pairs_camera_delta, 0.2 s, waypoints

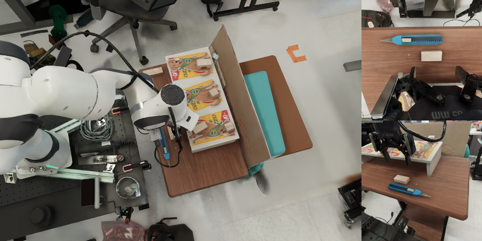R -27 28 1124, -1 30 95, -26 -92 29, 88. Camera 1159, 1 -30 -95

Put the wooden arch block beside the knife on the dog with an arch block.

position x=-9 y=+13 z=+34 rotation rx=-0.2 ry=+0.1 rz=+0.3
